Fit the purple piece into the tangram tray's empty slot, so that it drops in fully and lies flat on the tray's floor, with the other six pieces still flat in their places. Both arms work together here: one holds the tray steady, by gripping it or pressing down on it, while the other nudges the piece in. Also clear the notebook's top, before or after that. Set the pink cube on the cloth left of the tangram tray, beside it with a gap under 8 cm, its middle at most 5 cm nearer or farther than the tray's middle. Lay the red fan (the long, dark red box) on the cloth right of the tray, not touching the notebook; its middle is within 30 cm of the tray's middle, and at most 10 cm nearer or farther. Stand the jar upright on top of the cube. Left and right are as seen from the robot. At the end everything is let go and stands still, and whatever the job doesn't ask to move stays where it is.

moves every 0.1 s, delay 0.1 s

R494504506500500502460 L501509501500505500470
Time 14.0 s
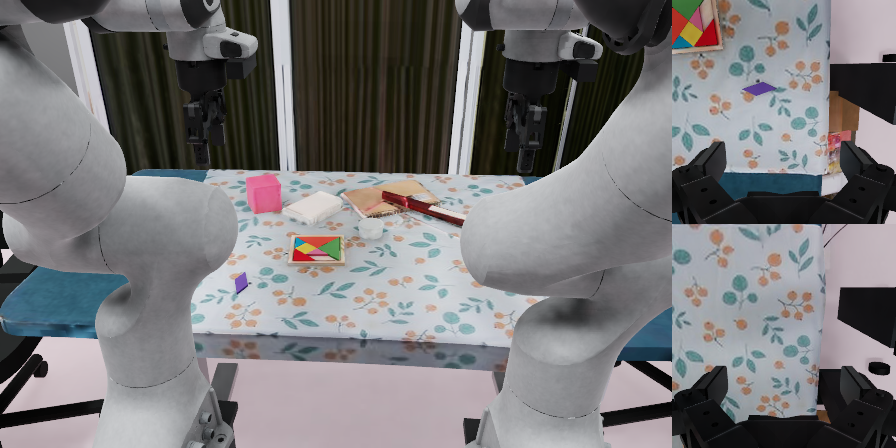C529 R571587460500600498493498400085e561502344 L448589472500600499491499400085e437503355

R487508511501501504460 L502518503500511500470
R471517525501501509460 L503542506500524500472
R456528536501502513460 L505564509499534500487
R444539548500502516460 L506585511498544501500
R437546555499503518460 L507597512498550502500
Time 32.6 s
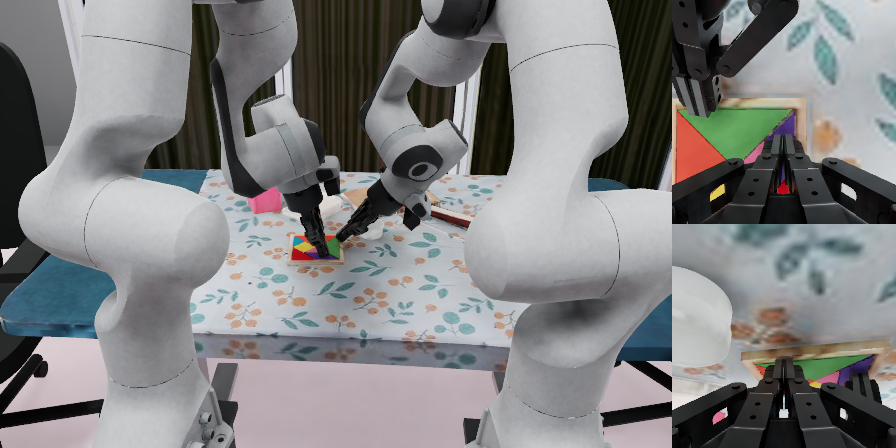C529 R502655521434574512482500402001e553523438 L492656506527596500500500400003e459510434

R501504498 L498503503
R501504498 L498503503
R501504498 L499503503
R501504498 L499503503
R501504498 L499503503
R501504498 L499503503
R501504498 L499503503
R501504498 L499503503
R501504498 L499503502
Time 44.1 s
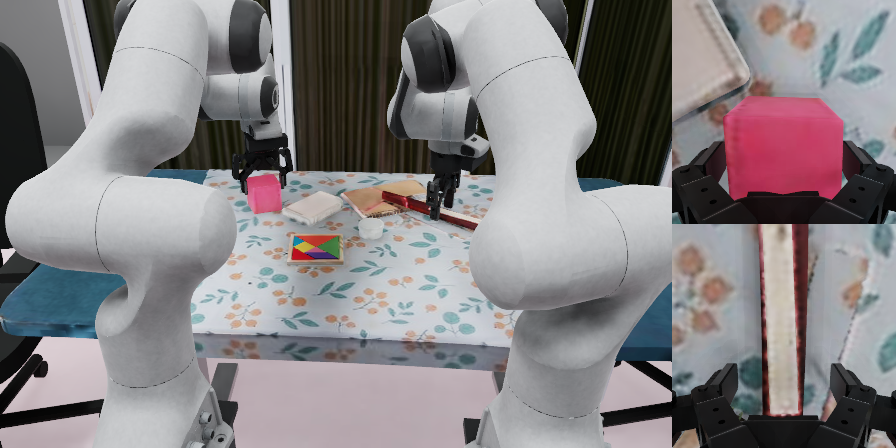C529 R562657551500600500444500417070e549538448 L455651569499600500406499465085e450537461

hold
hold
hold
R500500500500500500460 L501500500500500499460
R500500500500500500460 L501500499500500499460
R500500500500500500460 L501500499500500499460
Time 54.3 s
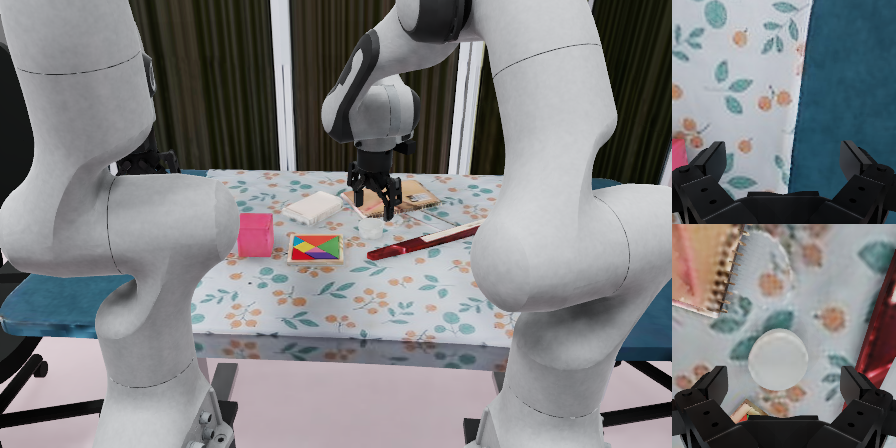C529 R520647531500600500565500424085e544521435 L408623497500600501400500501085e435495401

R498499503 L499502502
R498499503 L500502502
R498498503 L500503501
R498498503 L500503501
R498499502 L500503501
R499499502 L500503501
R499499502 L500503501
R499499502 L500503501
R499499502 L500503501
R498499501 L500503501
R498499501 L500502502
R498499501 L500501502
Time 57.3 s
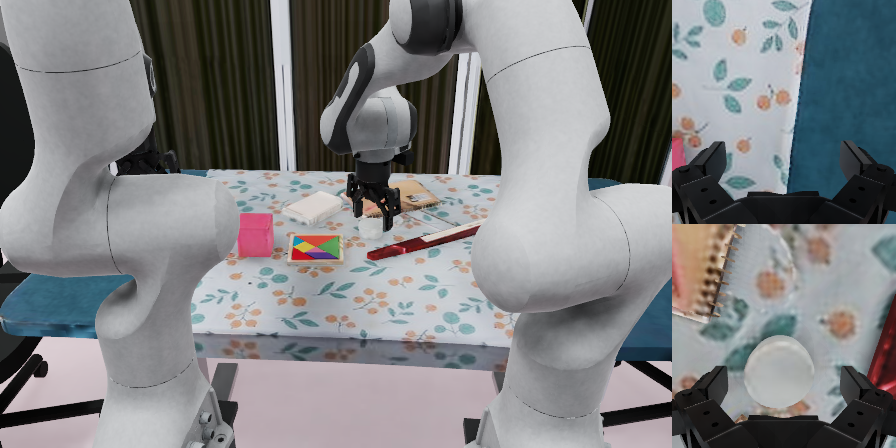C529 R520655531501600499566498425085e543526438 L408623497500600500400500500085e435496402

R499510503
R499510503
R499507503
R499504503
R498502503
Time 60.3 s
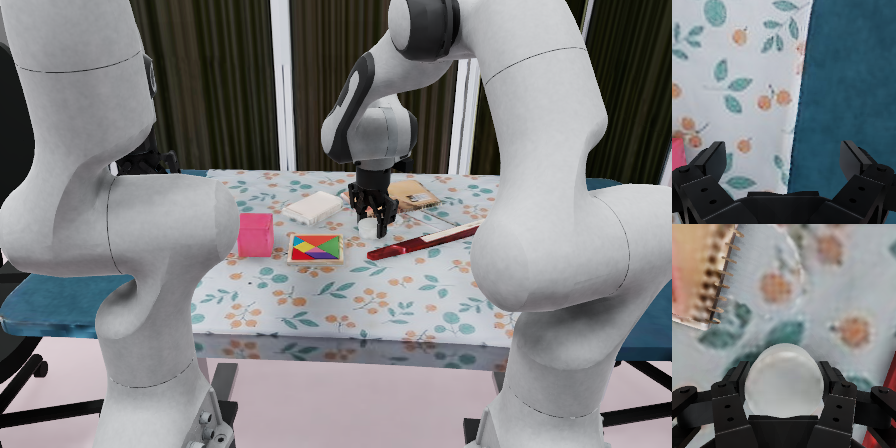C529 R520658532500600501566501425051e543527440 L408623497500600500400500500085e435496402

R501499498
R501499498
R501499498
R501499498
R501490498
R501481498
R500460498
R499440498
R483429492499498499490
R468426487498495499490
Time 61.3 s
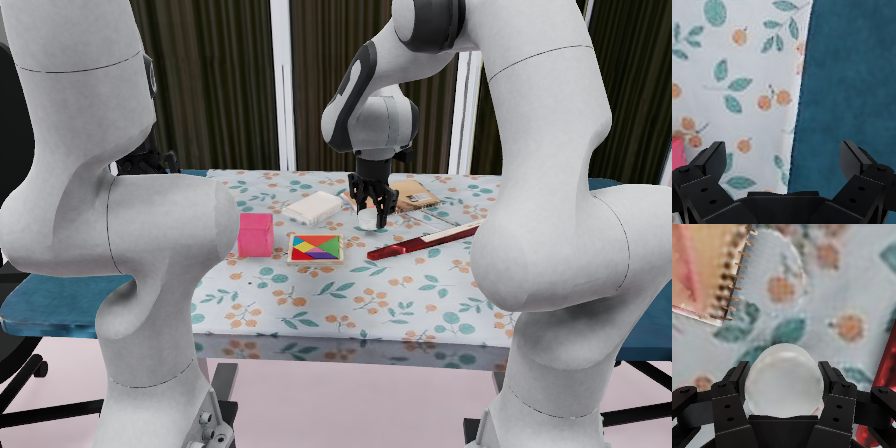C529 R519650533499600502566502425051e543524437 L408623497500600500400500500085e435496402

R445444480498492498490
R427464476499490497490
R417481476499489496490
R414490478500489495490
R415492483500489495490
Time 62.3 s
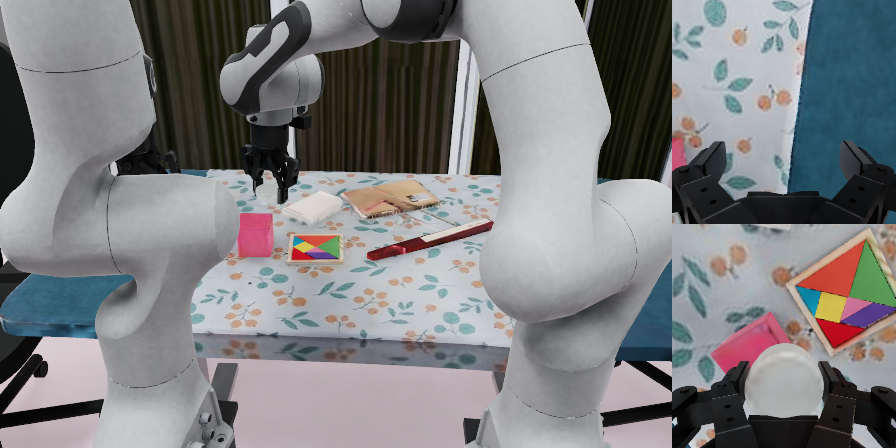C529 R463629515495600499584504446051e531520428 L408623497500600500400500500085e435496402

R483531511501500494490
R495530513501501495490
R498518514502502495490
R498508514503502496490
R498501514503502496490
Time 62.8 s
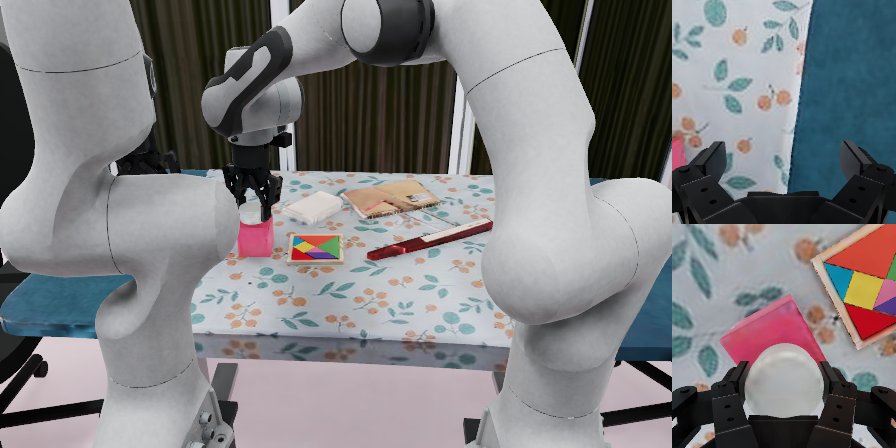C529 R456639514497600497586501449051e526527431 L408623497500600500400500500085e435496402

R498498513504502497490
R499498513503502497490
R499500512503502496490
R500500511503502496490
R500500511503502496490
R500500511503502496490
R500500511503502496490
R500500511503502496490
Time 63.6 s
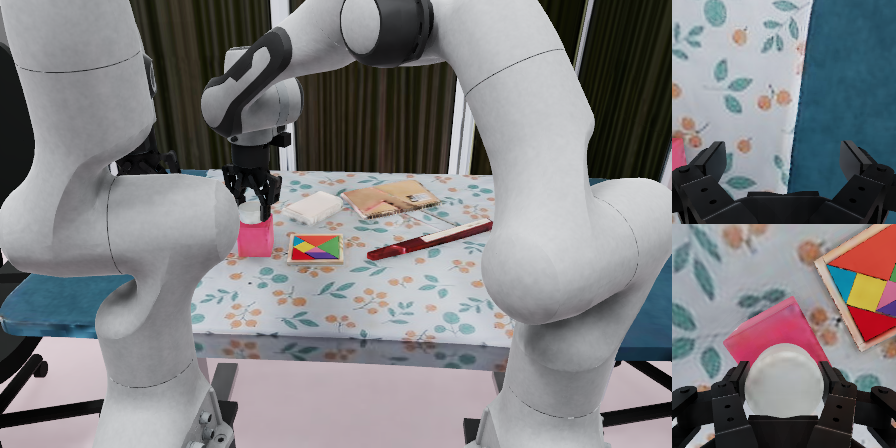C529 R456638515497600498586502449051e526528431 L408623497500600500400500500085e435496402

R499501509502501497490
R498502506
R499502502
hold
hold
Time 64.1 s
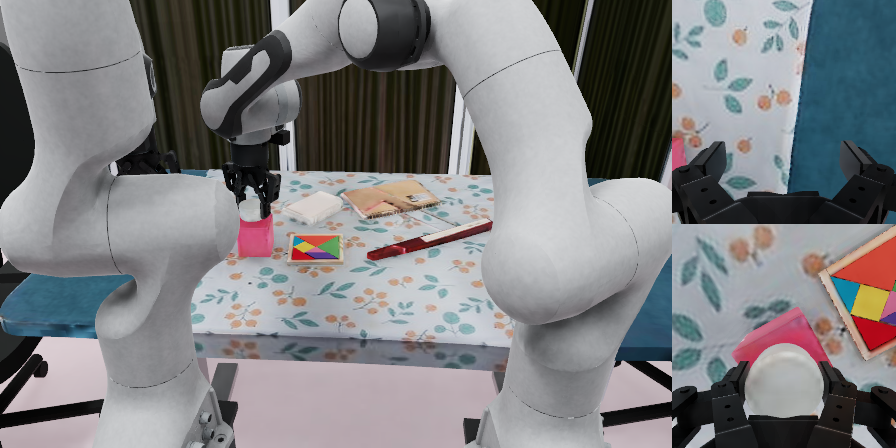C529 R456638517498600501585502448051e525529432 L408623497500600500400500500085e435496402

hold
hold
hold
hold
hold
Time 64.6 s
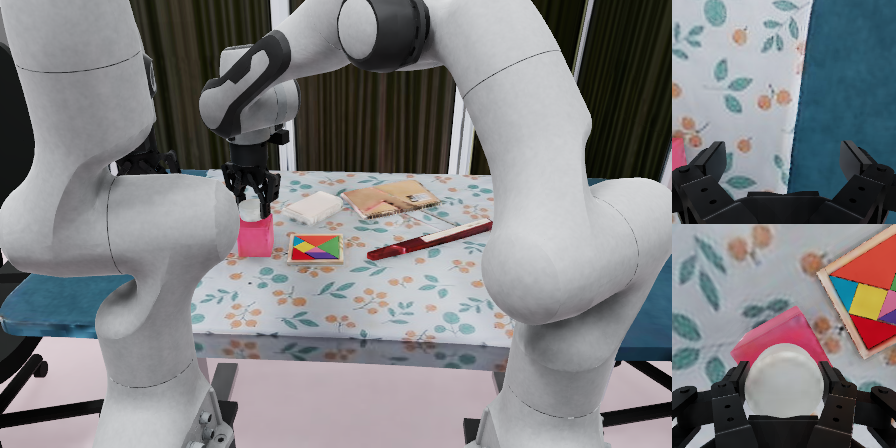C529 R456638517500600500585500448051e525529432 L408623497500600500400500500085e435496402

hold
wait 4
R500502501
R500505501
R500508501
R500510501
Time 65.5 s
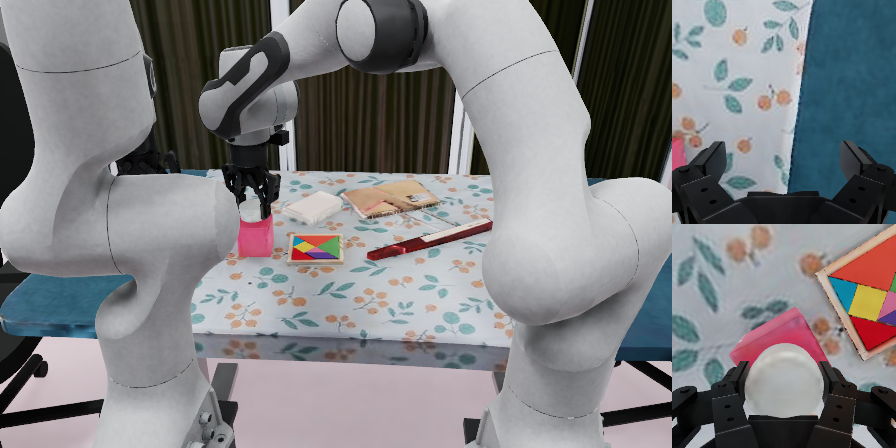C529 R456639517500600500585500448051e525530432 L408623497500600500400500500085e435496402

R500508502
R499505502
R499502503
R499501502
R499500502501500501529
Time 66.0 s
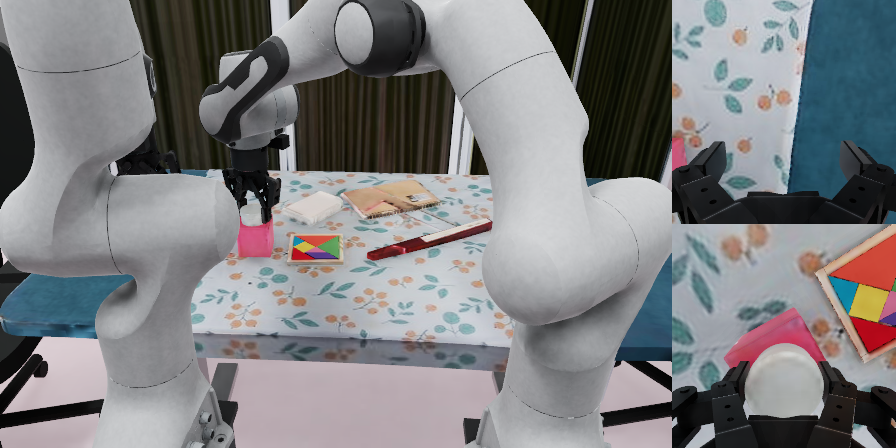C529 R456641517501600499585499448051e524531433 L408623497500600500400500500085e435496402

R499500502501500501529
R499500502501500501529
R499500502501500501522
R499492502501500501510
R499485501
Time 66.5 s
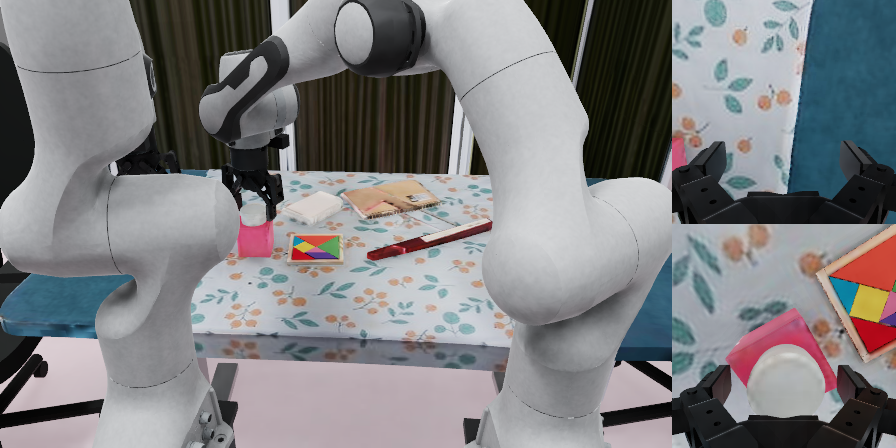C529 R456641517500600500585499448080e524530432 L408623497500600500400500500085e435496402

R501472499
R503460496
R517452478
R529448462
R535456454
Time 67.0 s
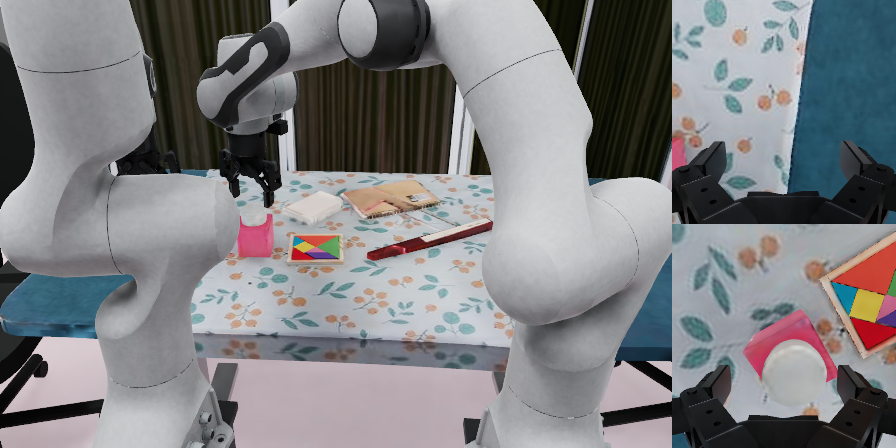C529 R455632518499600502585501448080e526527430 L408623497500600500400500500085e435496402

R537468452
R534478456
R528486463
R522491470
R517494477
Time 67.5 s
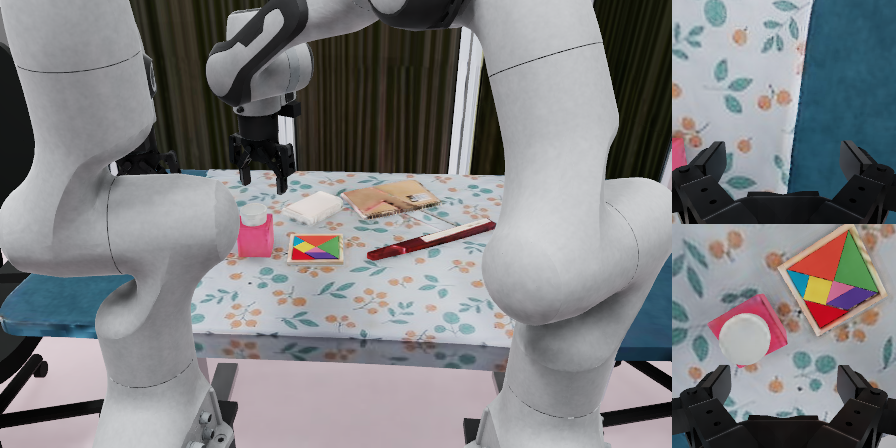C529 R464621508501600501585499448080e532515421 L408623497500600500400500500085e435496402

R514495480
R513494481
R512493482
R512492481
R512492481
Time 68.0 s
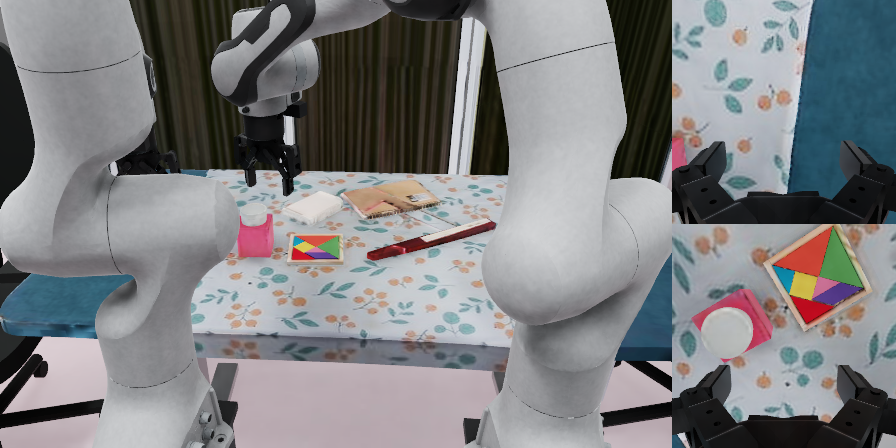C529 R467620504502600500585499448080e535512418 L408623497500600500400500500085e435496402

R511493483
R509495485
R507496487
R506497488
R506497488
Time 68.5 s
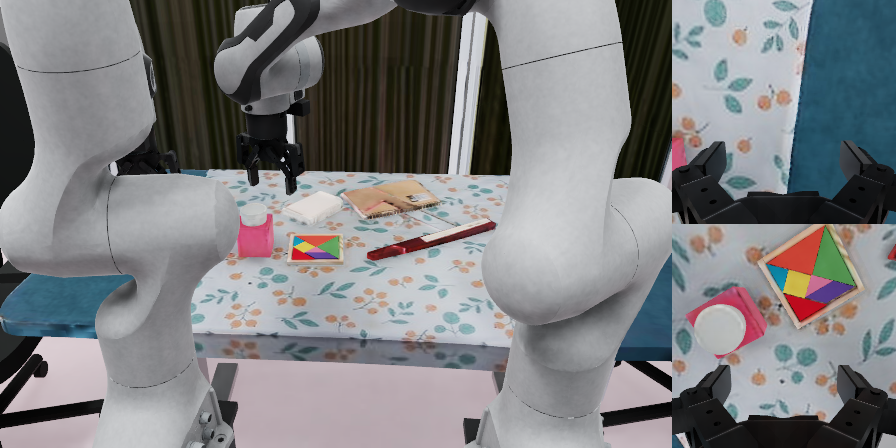C529 R468619503502600501585499448080e536510417 L408623497500600500400500500085e435496402

R506497489
R506497489
R505497489
R505497489
R505497488
R505497488
R505497488
R505497489
R505497489
R505497488
R505498489
R504500489
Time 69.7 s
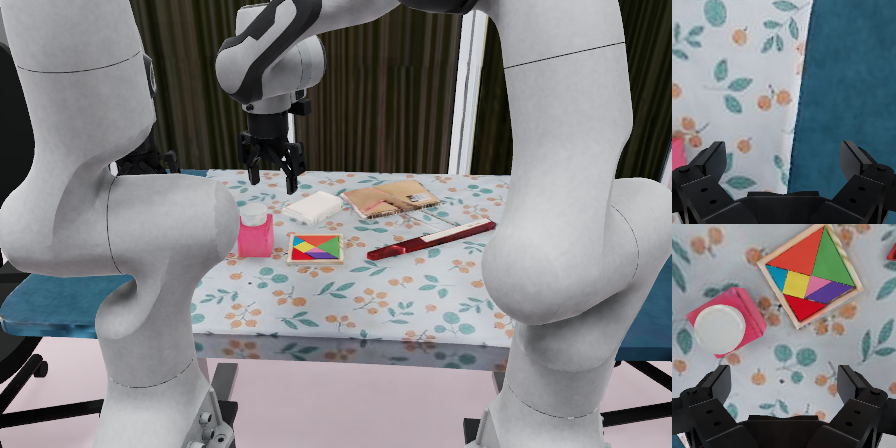C529 R469618502501600501585500448080e537510416 L408623497500600500400500500085e435496402

R504500490
R503501490
R503500490
R503500490
R503500490
R503500490
R503500490
R503500491
R503499494
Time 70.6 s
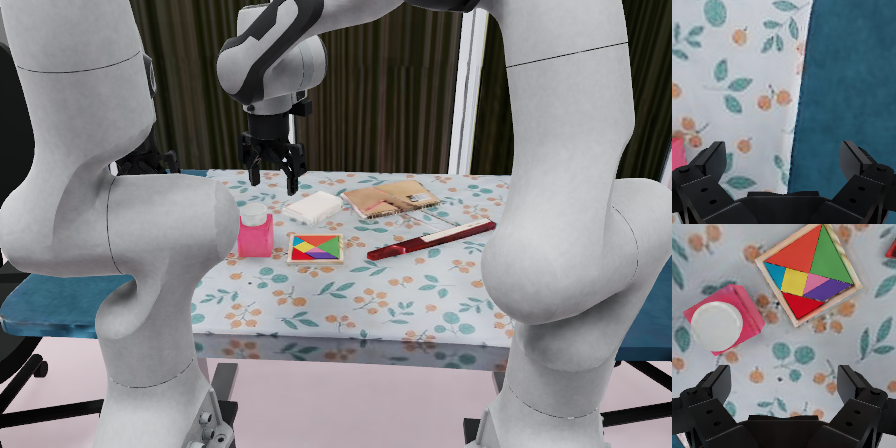C529 R469618501501600501585500448080e537509415 L408623497500600500400500500085e435496402

R501499496
hold
R498500500
R497501500
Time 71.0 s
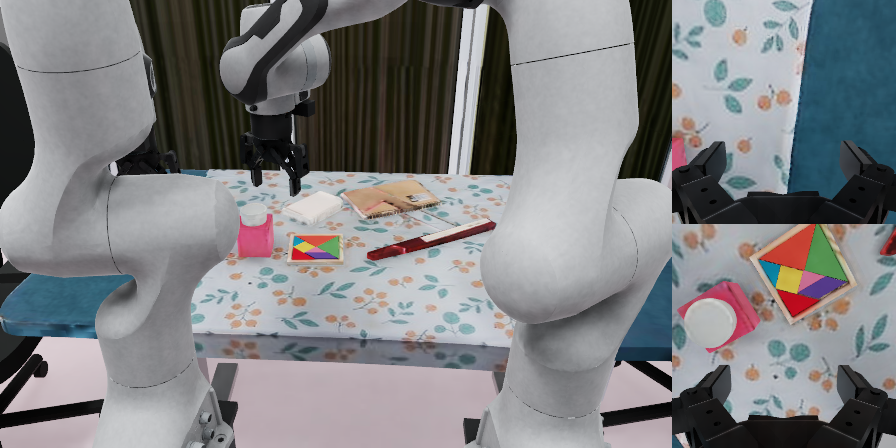C529 R470618500500600501585500448080e538508414 L408623497500600500400500500085e435496402

done
